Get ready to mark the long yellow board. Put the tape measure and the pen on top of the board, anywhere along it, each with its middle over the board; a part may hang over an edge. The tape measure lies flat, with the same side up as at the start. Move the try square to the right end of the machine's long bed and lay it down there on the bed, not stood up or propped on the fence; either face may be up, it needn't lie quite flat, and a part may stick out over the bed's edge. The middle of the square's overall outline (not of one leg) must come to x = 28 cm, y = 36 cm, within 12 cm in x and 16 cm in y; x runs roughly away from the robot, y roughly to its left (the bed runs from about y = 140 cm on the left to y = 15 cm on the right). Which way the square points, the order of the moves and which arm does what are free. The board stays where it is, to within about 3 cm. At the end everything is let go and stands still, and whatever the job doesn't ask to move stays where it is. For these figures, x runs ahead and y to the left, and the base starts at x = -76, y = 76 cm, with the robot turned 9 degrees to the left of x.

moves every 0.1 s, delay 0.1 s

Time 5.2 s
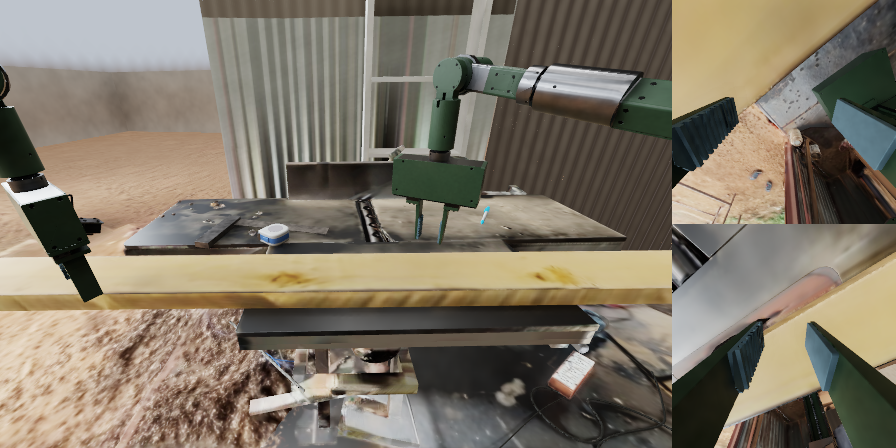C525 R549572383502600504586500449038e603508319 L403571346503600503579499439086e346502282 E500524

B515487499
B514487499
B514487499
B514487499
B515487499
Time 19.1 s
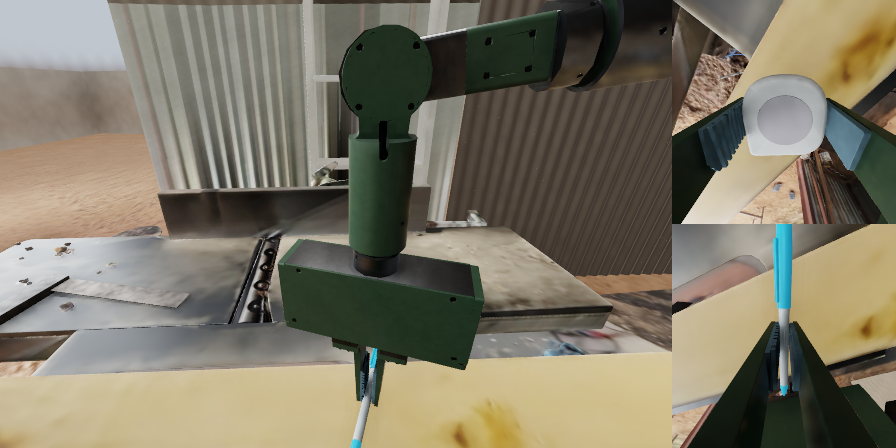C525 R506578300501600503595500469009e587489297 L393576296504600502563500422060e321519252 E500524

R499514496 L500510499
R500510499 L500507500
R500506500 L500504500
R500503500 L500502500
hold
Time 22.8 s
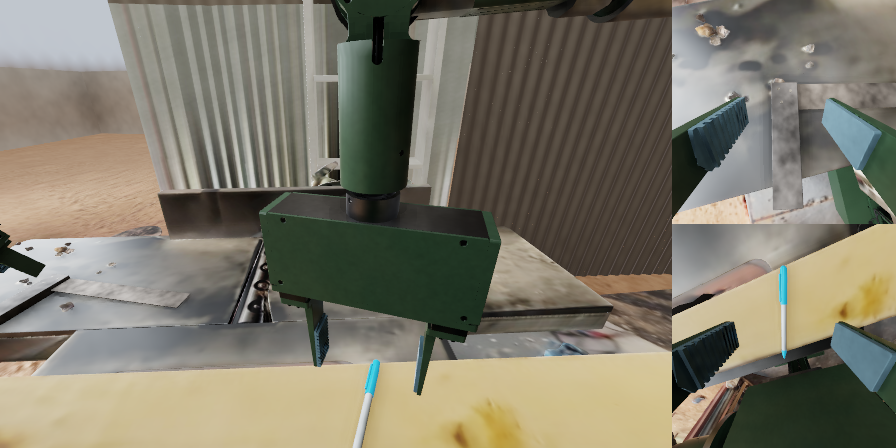C525 R505565298502600503595500469086e586485291 L358576359511585552598499480068e311547255 E500524

Le501495499
L500498501
hold
hold
hold
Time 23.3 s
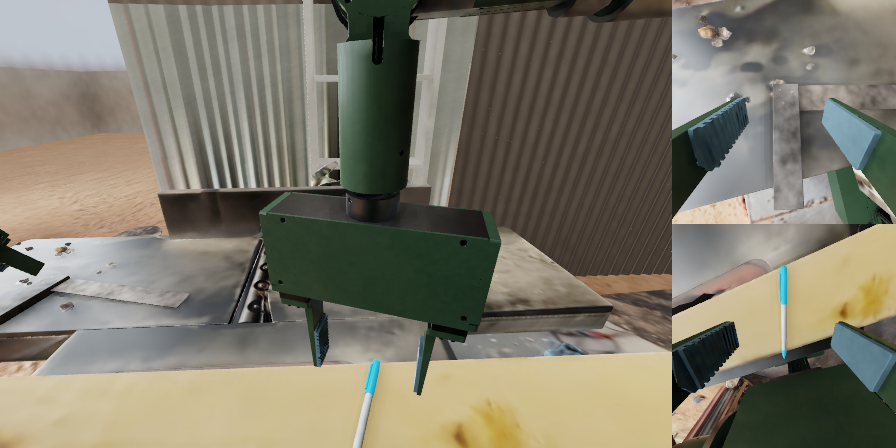C525 R505565298502600503595500469086e586485291 L358576359511585552598499481068e311546254 E500524

hold
L500506497500499500500
L500512494499498501500
L500520492499497501500
L500527491500496500500
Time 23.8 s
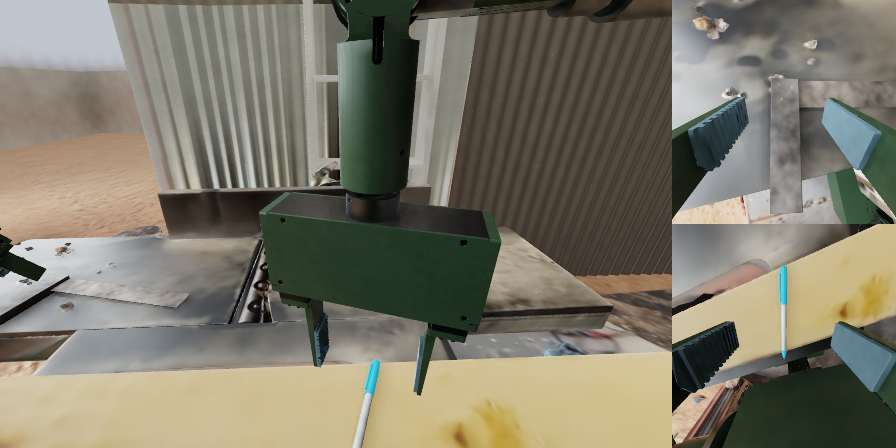C525 R505565298502600503595500469086e586485291 L358579358510585553599499483068e311548254 E500524

L499524494
L499517498
L500510500
L500507500
L500503500
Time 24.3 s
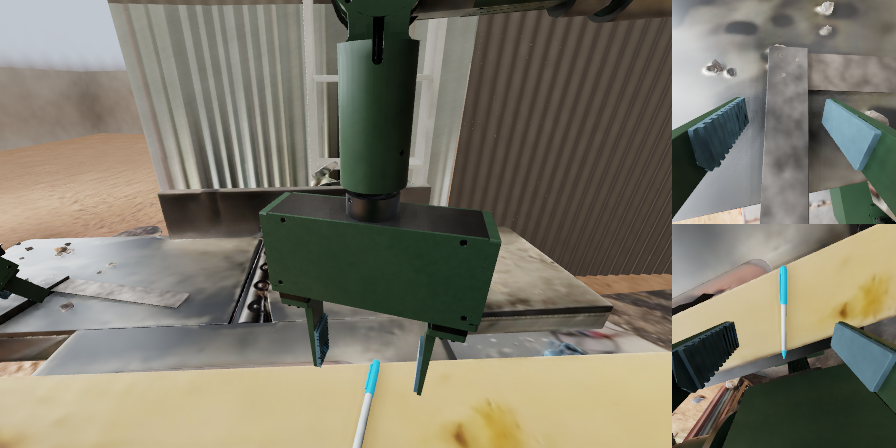C525 R505565298502600503595500469086e586485291 L357588356508585552599499486068e309556252 E500524

hold
hold
hold
L500500500500500500460
L500500500500500500460
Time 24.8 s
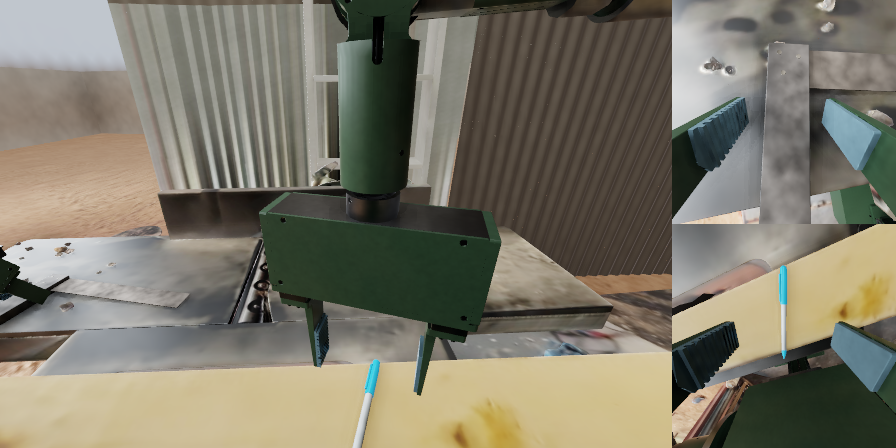C525 R505565298502600503595500469086e586485291 L357589356508585552599499486060e309556252 E500524

L500500500500500500460
L500500500500500500463
L500500500500500500464
L500500500500500500464
L500496500
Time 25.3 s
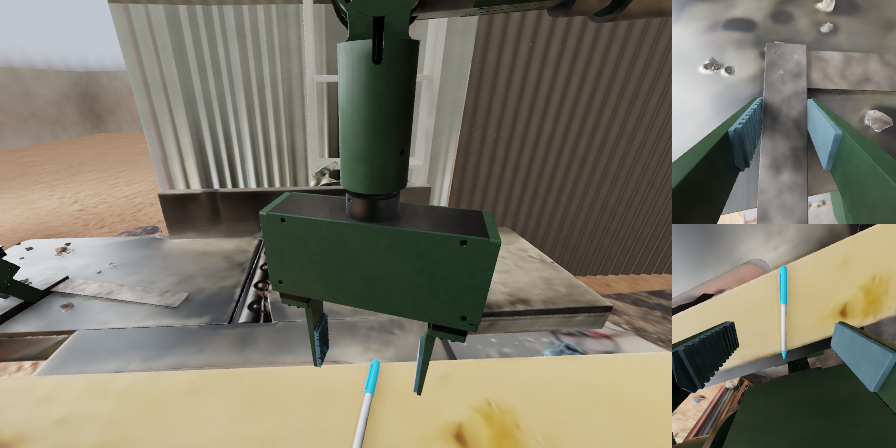C525 R505565298502600503595500469086e586485292 L358589356508585552599499486037e310554253 E500524

L500492500
L500482500
L501473500
L515467505
L530467508
L548481512500502501490
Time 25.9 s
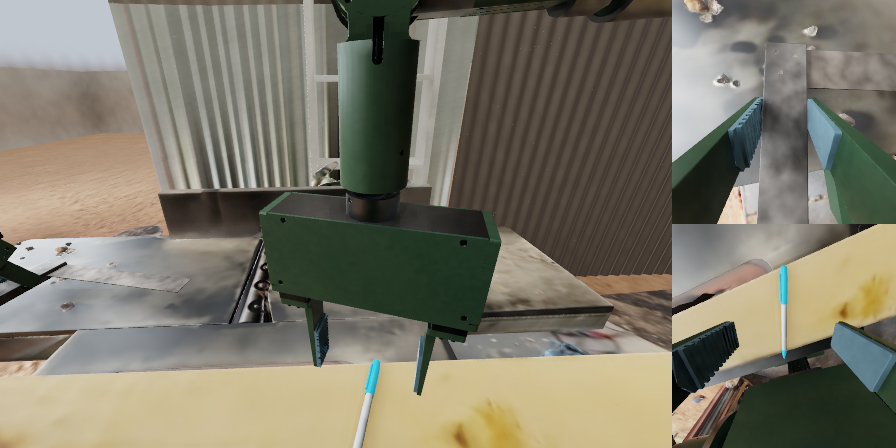C525 R505565298502600503595500469086e586485291 L362579356508586551599499486037e312545255 E500524

L560494514
L564501515500503501490
L564500515500503501490
L565501514500503500490
L565500515500503500490
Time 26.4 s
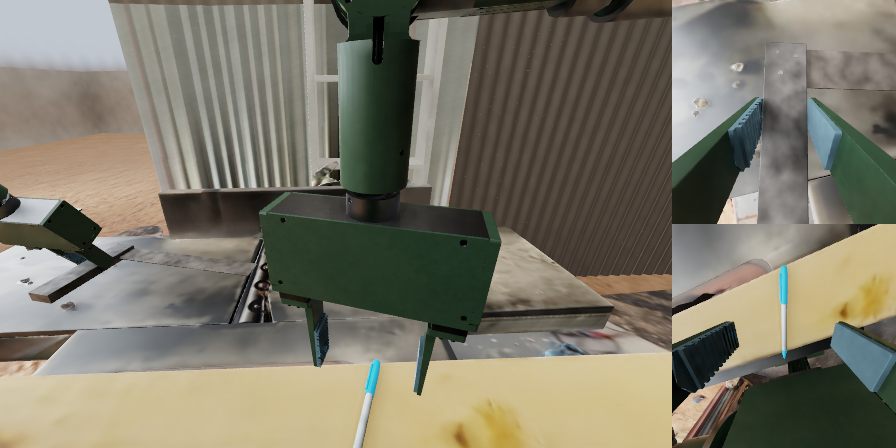C525 R505565298502600503595500469086e586485291 L393575363510586551598499482037e327518269 E500524

L564501515500503501490e550458533
L565501515e554462532
L565500515500503501490
L565500515500503500490
L565501515500502500490
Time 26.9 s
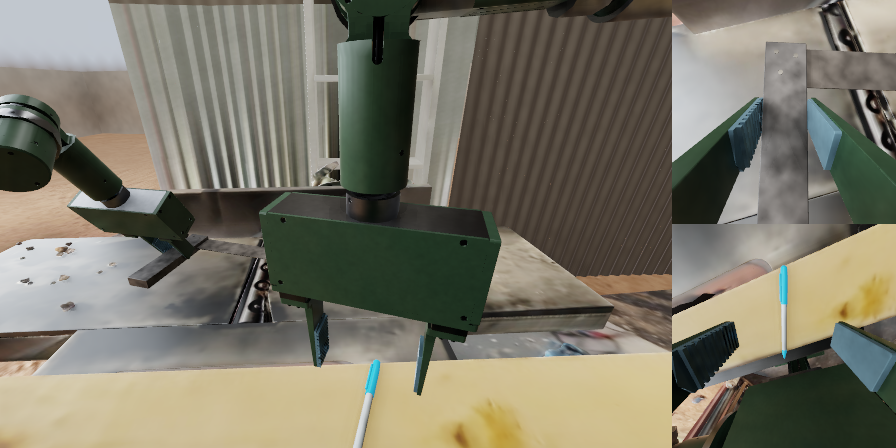C525 R505565298502600503595500469086e586485291 L426575371511585551598500478037e353500285 E500524

L565501515500503500490
L565501515
L565501515500502500490
L566501514500503501490
L566501514
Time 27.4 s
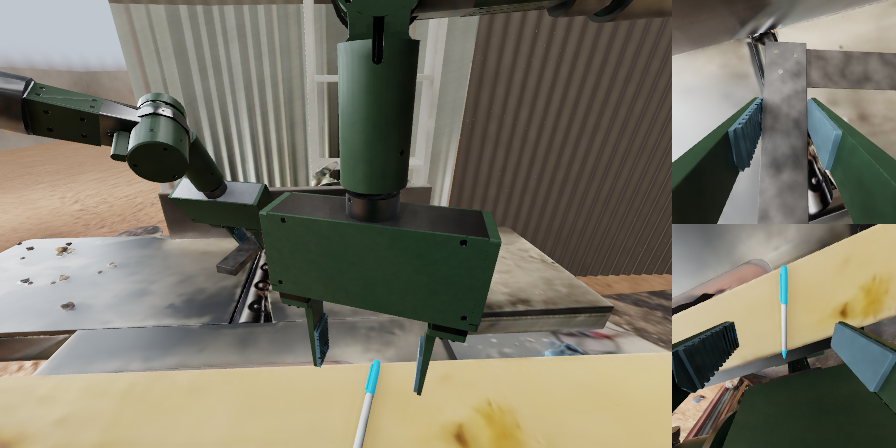C525 R505565298502600503595500469086e586485291 L463575380513585550597500474037e385494301 E500524

L565501514500502500490
L565501514500503500490
L565502514
L566502514500502500490
L565505514500503500490e557528516
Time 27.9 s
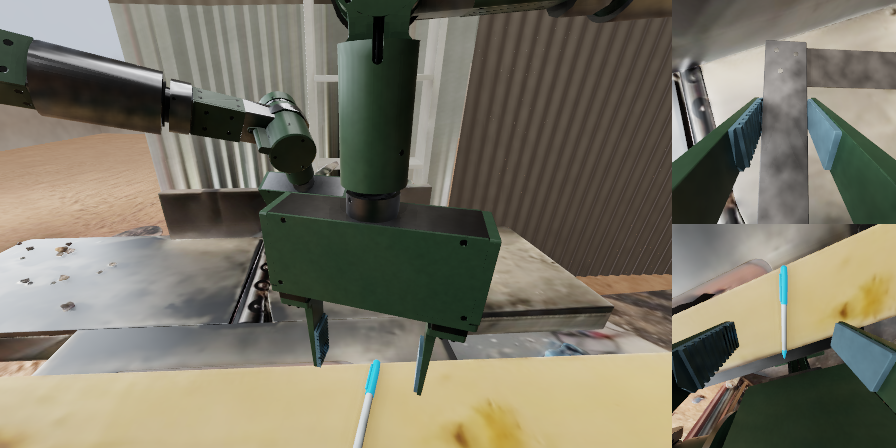C525 R505565298502600503595500469086e586485291 L494575388515585550596500471037e412499309 E500524

L565508514e558534515
L546521509499502500490
L527532504
L512528502
L504522501
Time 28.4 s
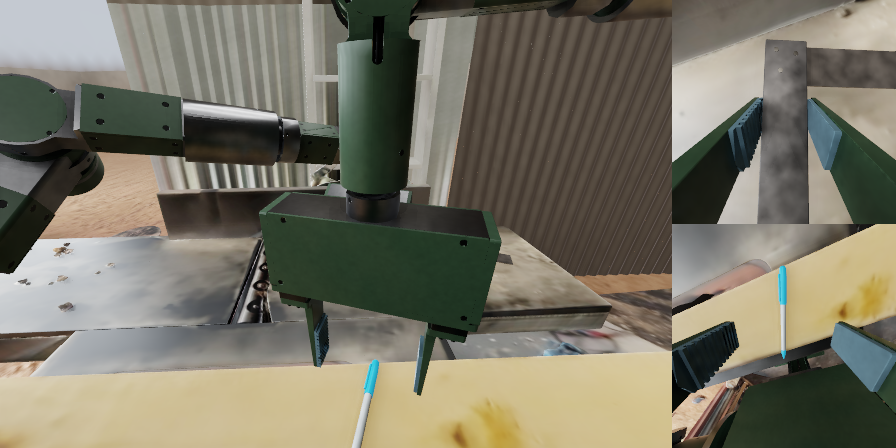C525 R505565298502600503595500469086e586485291 L518584392517586549594500467037e434512315 E500524

L500515501
L501509500
L500505500
L500503500
hold
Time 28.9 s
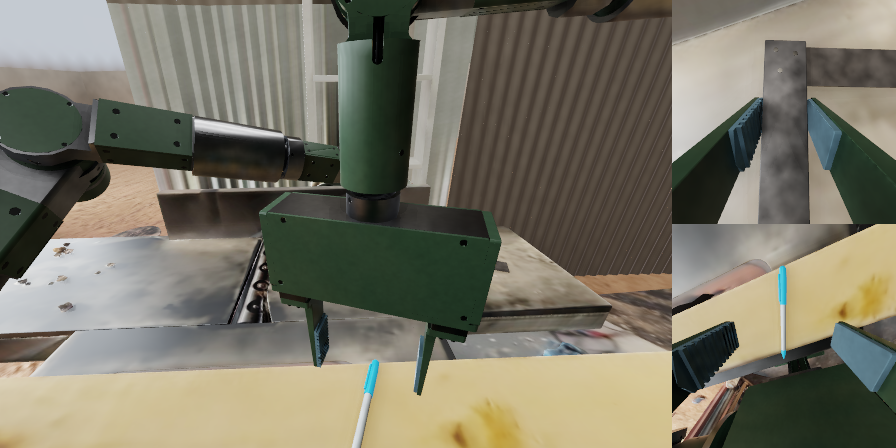C525 R505565298502600503595500469086e586485291 L518589393517585549595500467037e435514316 E500524

Le497503503
Le497503503
hold
hold
hold
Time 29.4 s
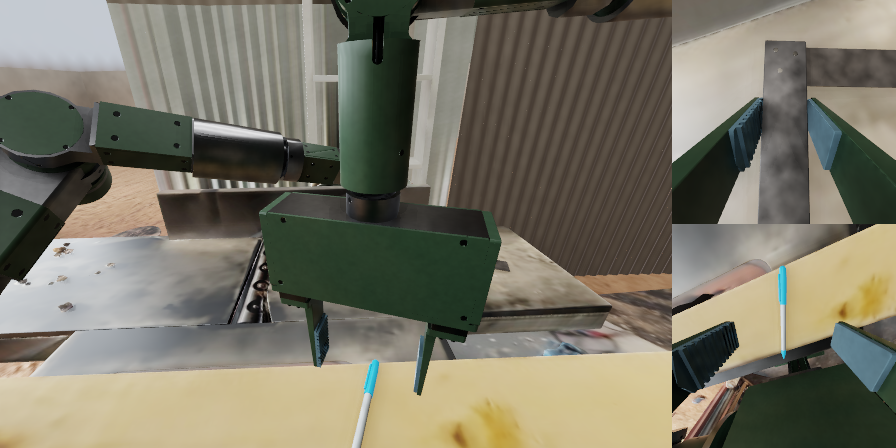C525 R505565298502600503595500469086e586485291 L519589393517585550594500467037e435515317 E500524

L500500500500500500522
L500500500500500500522
L500500500500500500517
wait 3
L499493497
L499486495
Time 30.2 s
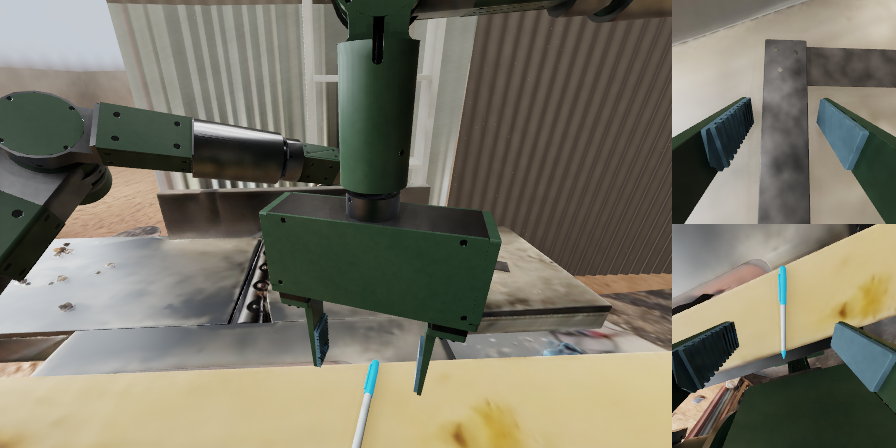C525 R505565298501600503595500469086e586485291 L519589393517585549595500467058e434514317 E500524

L497473492500500500514
L496462489500500500514
L497463490501500500518
L497468491501500500514
L498482495e495496498
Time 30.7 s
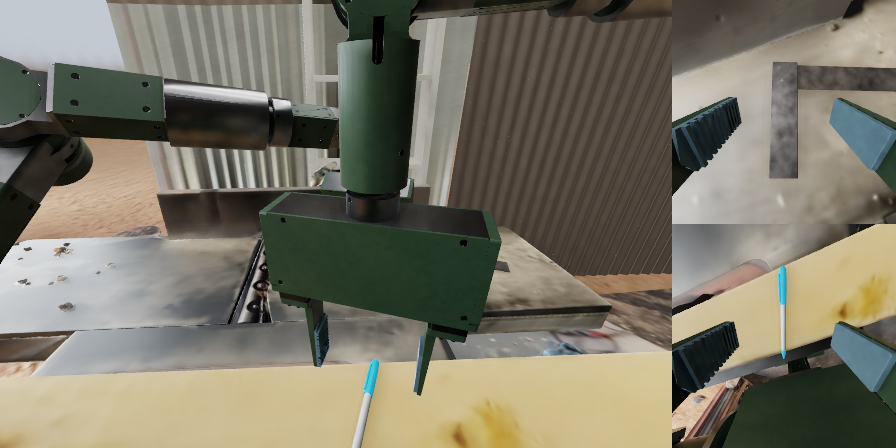C525 R505565298501600503595500469086e586485291 L517574388517585550595500467083e432508313 E500524

L500495499e497501502
hold
hold
hold
hold
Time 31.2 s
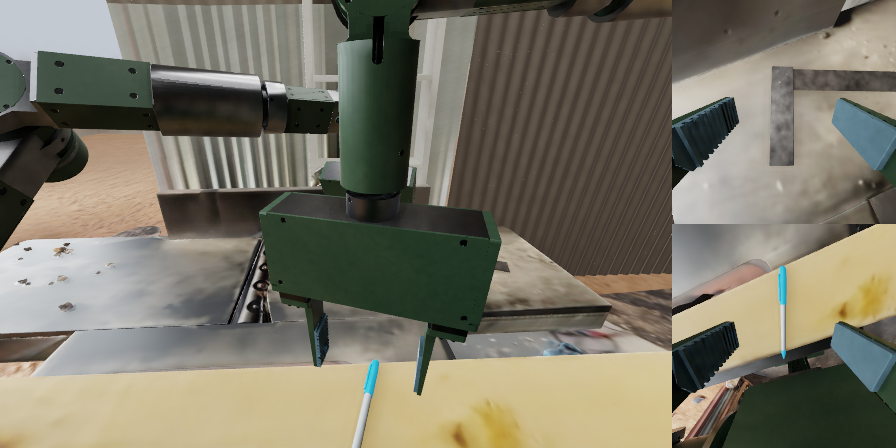C525 R505565298501600503595500469086e586485291 L518570387518585550594500467086e431507313 E500524

hold
hold
hold
hold
hold
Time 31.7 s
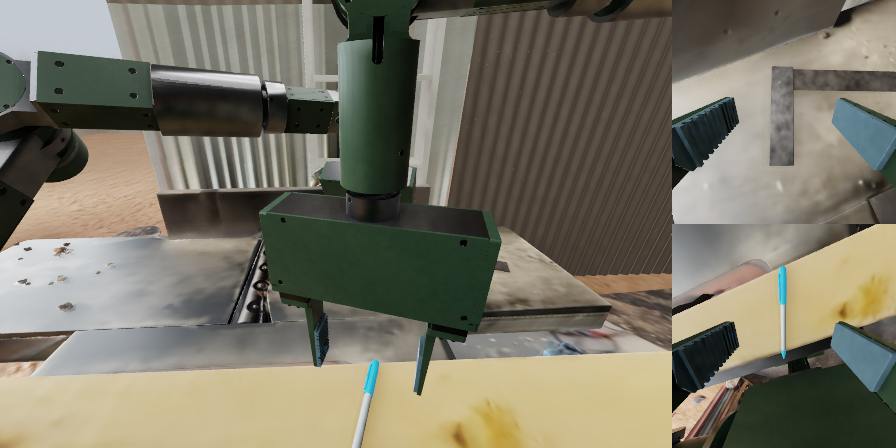C525 R505565298501600503595500469086e586485291 L518570387518585550594500467086e431507313 E500524

hold
hold
hold
hold
hold
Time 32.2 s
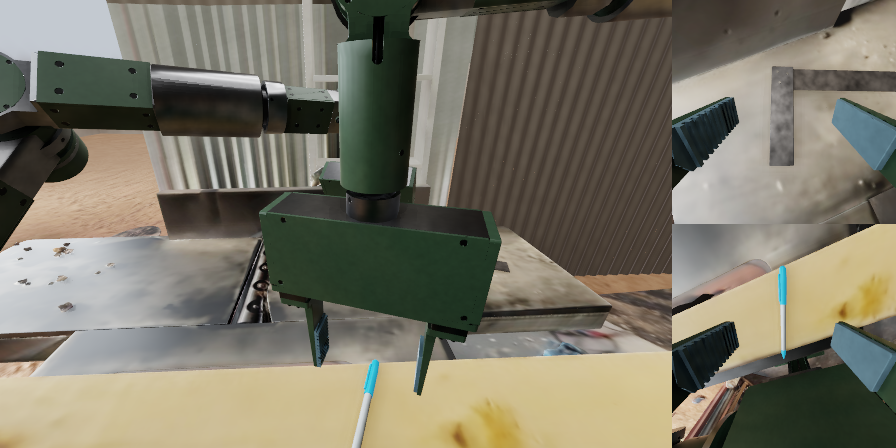C525 R505565298501600503595500469086e586485291 L518570387518585550594500467086e431507313 E500524

done
